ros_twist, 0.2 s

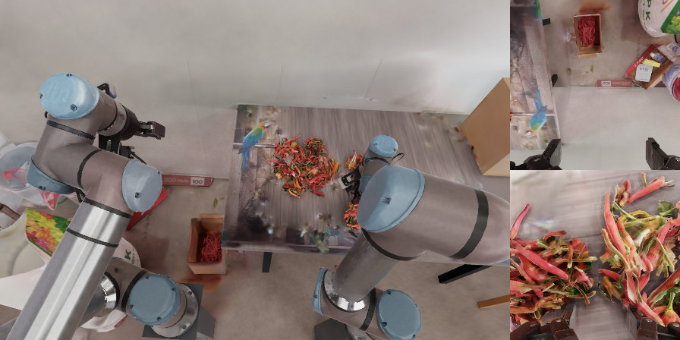R 442 -308 14, 0 0 -100, -99 15 0, 58. L 368 374 410, 48 1 -88, 0 100 1, 88. Camera -111 47 1011, 54 3 -84, 6 -100 0

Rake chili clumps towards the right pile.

right_twist: {linear: {x: 0.013, y: 0.148, z: 0.001}, angular: {x: 0.00, y: 0.00, z: 0.09}}
right_gripper: {position: 0.058}
left_twist: {linear: {x: 0.000, y: 0.000, z: 0.000}, angular: {x: 0.00, y: 0.00, z: 0.00}}
left_gripper: {position: 0.088}
